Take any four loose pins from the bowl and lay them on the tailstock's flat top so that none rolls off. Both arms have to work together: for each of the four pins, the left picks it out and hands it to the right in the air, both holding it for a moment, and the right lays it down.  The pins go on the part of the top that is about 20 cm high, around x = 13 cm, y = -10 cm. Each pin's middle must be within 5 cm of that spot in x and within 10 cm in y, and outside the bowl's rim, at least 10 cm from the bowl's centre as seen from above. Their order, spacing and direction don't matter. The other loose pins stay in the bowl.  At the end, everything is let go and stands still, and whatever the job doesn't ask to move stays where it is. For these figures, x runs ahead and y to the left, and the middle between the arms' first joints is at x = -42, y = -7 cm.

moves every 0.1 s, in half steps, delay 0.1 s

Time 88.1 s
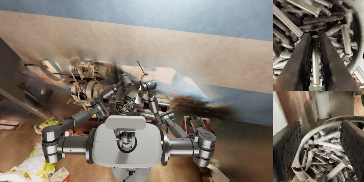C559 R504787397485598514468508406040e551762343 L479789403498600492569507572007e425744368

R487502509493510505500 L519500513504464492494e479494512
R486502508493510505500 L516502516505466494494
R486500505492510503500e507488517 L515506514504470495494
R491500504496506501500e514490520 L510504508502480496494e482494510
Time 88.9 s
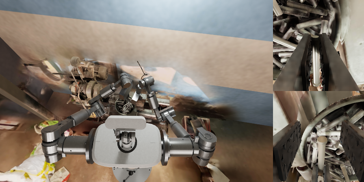C559 R499788401483598508459501409040e551757348 L484788407507600497541500591007e421742371

R486492508 L500490500e484482516
R480488509e496482515 L500486500e481478518
R486490505e502488513 L497490502
R487490506 L498490501
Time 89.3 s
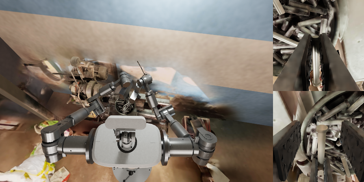C559 R496786402483598509459501409040e550754350 L484785407507600497541500591007e419739373

R482488510 L500486500
R487490506 L500492500
R496496501 Le489492508
Le489492508
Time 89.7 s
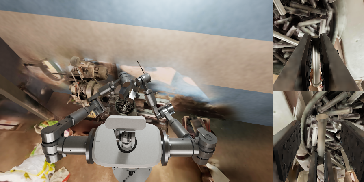C559 R493784403483598508460501409040e549752352 L484784407507600497541500591007e419738374

hold
hold
hold
R500502500500502500479
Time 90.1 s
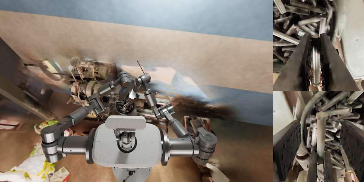C559 R493784403483598508460501409040e549752352 L485784407507600497541500591007e418737375

R502502499501502502479
R502500499500500500475
R499500498500500500480
R500500500500500500494
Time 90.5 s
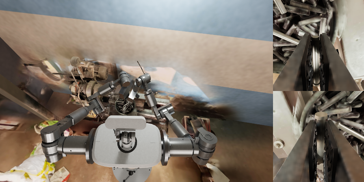C559 R493784403483598509459501409008e549752351 L484784407507600497541500591007e418737375

R500502500500500500494
R500500500500500500494
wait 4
L500500500500500500514
L500500500500500500511
hold
hold
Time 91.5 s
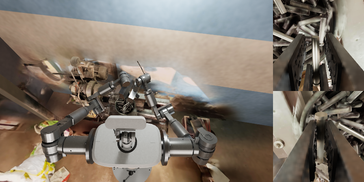C559 R493784403483598509459501409008e549752351 L484784407507600497541500591019e418737375

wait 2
R510504498 L496496501
R521506495 L491494504
R515506497 L495496503
R516506501 L494498502
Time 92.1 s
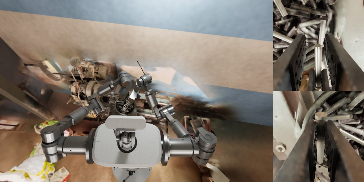C559 R495785403483598509459501409008e550754351 L484783407507600497541500591018e418736375

R524508503 L490496502
R516506501 L492498503
R513508505500498500494 L493498500506516501500e484492509
R520510511500494500494 L490498500508532501500e478490510
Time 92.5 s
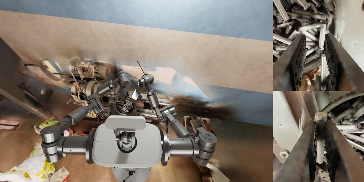C559 R499786403483598509459501409008e553755351 L482782408507600497543499590018e416736376

R513506508 L491500501504520502500
R512506511500498500494 L490502500504520502500
R517510515500494500494 L489502498507534503500
R512506511 L493502500504520502500
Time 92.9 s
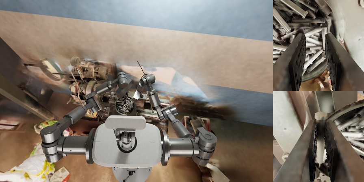C559 R502788405483598508463501407008e555756352 L480782408505600501561496579018e413735377

R511506509499496498494 L492502499502520503500e504510495
R516510516499494498494e526496516 L489502498505532504500e501512494
R511506512e525496514 L493502497504518502500
R512506511500496500494 L493502497504520502500
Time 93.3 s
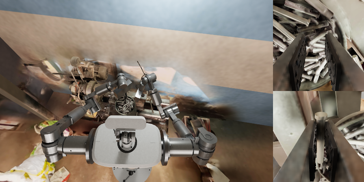C559 R505790408483598507466501406008e559755354 L478783407503600502575496566018e411736377

R517508515500494500494 L491504497505532504500
R511506509 L492504499502520503500e504514492
R510506510500496500494 L492502499503520505500e509518489
R516508516500494500494 L489506495505532507500
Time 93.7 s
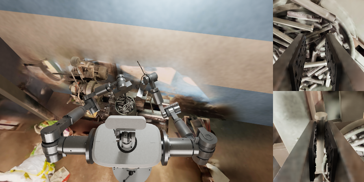C559 R508791410483598506469501405008e562755356 L475784407501600505585496552018e410737377

R512506511 L494502499504520502500
R512506511500496500494 L498500501501546502500
R516510516499494498494 L500502500500588507500e495494503
R511506509 L498500501501554504500e508510494
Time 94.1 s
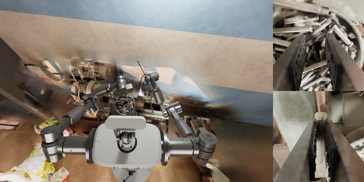C559 R510792412483598506472501404008e564755357 L475784407501600507596497527018e409737377

R511504509500496500494 L502500499500552503500
R516508516500494500494 L500500500499588506500
R512506511 L498500501501554504500e503504498
R510506510500496500494 L493502500503524505500e514526485
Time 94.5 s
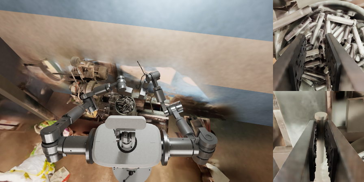C559 R513794415484599505476500403008e566754358 L475784407500600507595502468018e408735378

R515508514500494500494 L492506496503528505500
R512506511 L493504497502520503500
R510506510502496499494 L492502499502518503500e508518490
R512508511 L492504499503522505500e510524486
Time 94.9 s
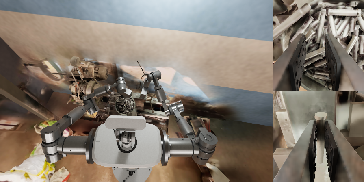C559 R516796418484599504479501402008e568754359 L473784406498600510587506451018e409738377

R512508511500496500494 L495506496503522505500
R507504507 L499502498501514502500
R506504505500498500494 L497502500500512503500e509516489
R507506507500496500494 L494504499501516504500e512520486
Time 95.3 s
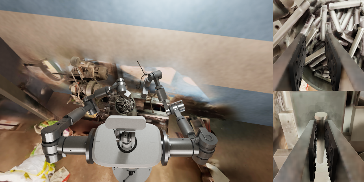C559 R518797419484599504481501402008e570753360 L472785406497599512579510439018e409740375

R507506507 L496506498502514503500
R507506507499498498494 L497504500502514503500
R506506505 L497502500501512502500
R502506503 L497502500501512502500e511518488
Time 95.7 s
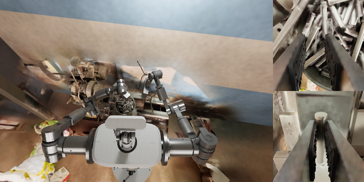C559 R519798421484599503484501401008e571753360 L472786406496599513572512431018e410743374

R501506502 L497504500501514504500e516520484
R503506500 L499506498501512504500
R501506502e491506491 L500504500501510502500
R501508502e490506492 L498504501501510502500
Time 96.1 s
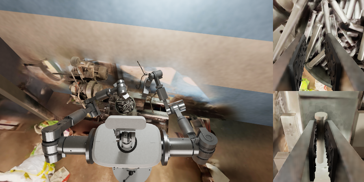C559 R520799422485599504484501401008e571753360 L471787406495599514564514425018e411745372

R501506502 L497502500501510502500e509514489
R501504502 L499502498501506502500e514518485
R500504500 L502504499500508503500
R500504500 L501502502501514504500
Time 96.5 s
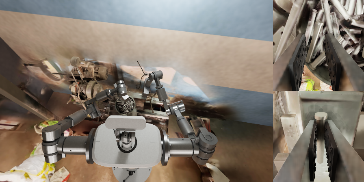C559 R520800422485599503484501401008e570754360 L470787406494599515559516421018e412747371

R500504500 L500502500502514503500
R500506500 L500504500502514503500e506512491
R500506500 L498504501501514504500e511514488
L500504500501520504500
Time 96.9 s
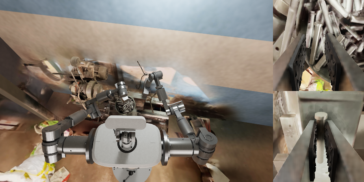C559 R520801422484599503484501401008e570754359 L470788406493598517549519415018e412747371

L501504502502526506500
L500504500502522506500
L498504501501510504500e512514489
L498504501e517520483
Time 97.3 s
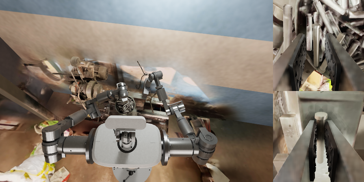C559 R520801422484599503484501401008e570754359 L470789407491598519534521408018e412747370

L502504499
hold
hold
hold
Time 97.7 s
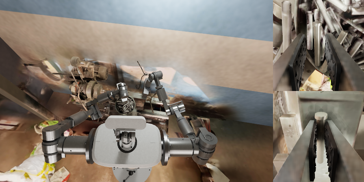C559 R520801422484599503484501401008e570754359 L470789407491598519534521408018e414749369

R501504502 L501512502
R501506504 L502524503
R501504504 L501516502
R501502502500500500514 L498514501e509518484
R500500500500500500511 L500520503e508524480
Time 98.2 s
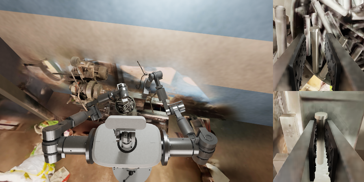C559 R520802423484599504485501401012e570754359 L470792407491598519534521408018e414750368

L498520501
L500514503
R500494500 L500508500500498500482
R500488500 L500502500500498500482
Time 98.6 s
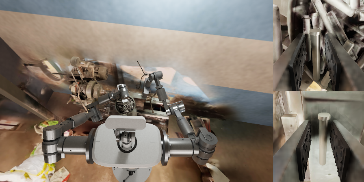C559 R520802423484599504484501401019e570754360 L470796408491598519534521408013e414753365

R500480500 L500500500500500500494
R498474501 L500500500500500500494e511512488
R493480493501502502520 L500494500500500500494e514510488
R487490485501504502520 L500488497
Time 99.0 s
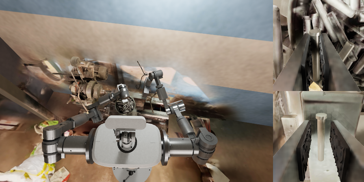C559 R521799422485599503484501401026e570753360 L470796408491598519534521408007e416754364

R485494481500504500500e481510487 L500482497
R483492483500506500500e480508485 L502478496
R483492483501506502500 L507476495498484494494
R486492483501504502500 L510476498494470487494
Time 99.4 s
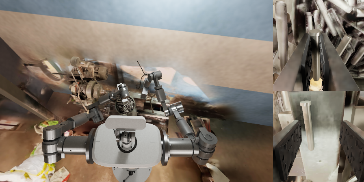C559 R518797419484599504480501402039e567754358 L470793407490598520534522408007e417753365

R486494480500506500500 L515480497491466487494
R485492481500506500500 L518484497492466489494
R483492483500504500500 L523490498492466489494e512484506
R485492481501506502500 L524496500490464490494e505480514
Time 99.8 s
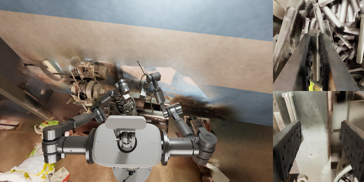C559 R514795415484599505476501403039e564756356 L474788406497599511560511421007e422752363

R486494483501506502500 L524500503491466491494
R486494483500504500500 L526502502491466491494
R485492481500504500500 L516502499494438492494e510496498
R485492481501506502500 L504500499497410495494e507502495
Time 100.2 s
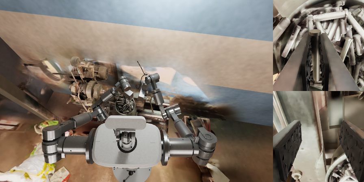C559 R511794411483598506471501404039e562757354 L479788406501600505583502445007e426750364

R485494481501506502500 L498500501498406497494
R485494481500506500500e499502498 L500500500499404496494
R484492484500506500500e501500502 L500502497497404495494e519510485
R483492483500504500500 L500502497497404495494e505502497
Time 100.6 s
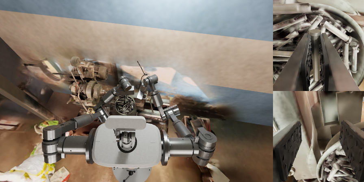C559 R507793406483598507467501406039e560759352 L479788407502600505599498517007e430751361

R486492483501504502500 L499500498498406497494
R484490484501504502500 L499502498498406497494
R484492484498506501500 L512502499494434495494e496492508
R483490485498506501500 L520504501491462494494e494484516
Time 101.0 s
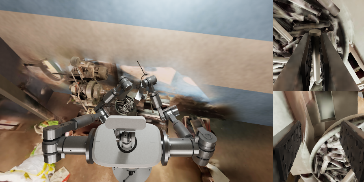C559 R504791403483598508463501407039e559759351 L480788406502600503563496577007e431751360

R490494492 L511502502495482496494
R489494495501502502500 L510502500493484497494
R487492495501504502500 L516504499489474495494e496486512
R487492495 L517502500492480496494e487486516
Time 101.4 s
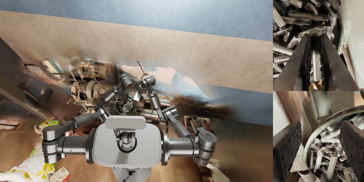C559 R502789401482598508460501408039e556759350 L483789407505600499546499589007e431749362

R483490500 L506494501497494500494
R478486503 L498488501
R477484506 L500486500e478486520
R480484509 L499486498e469480526
